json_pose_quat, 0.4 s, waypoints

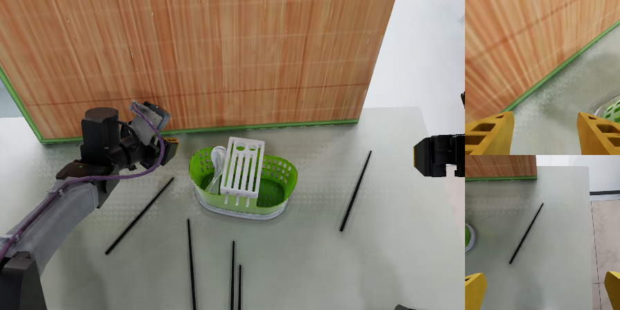R 275 -358 315, 49 -2 -87, -1 -100 1, 93. L 435 159 146, 63 -54 -56, -66 -75 -2, 49. Camera 32 22 849, 44 -2 -90, -5 -100 -1
{"right": {"position": [0.275, -0.358, 0.315], "rotation": [0.008, 0.968, -0.005, 0.252], "gripper": 0.093}, "left": {"position": [0.435, 0.159, 0.146], "rotation": [0.159, 0.824, -0.315, 0.444], "gripper": 0.049}}

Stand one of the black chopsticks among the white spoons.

{"left": {"position": [0.388, 0.188, 0.071], "rotation": [0.056, 0.917, -0.340, 0.201], "gripper": 0.048}}
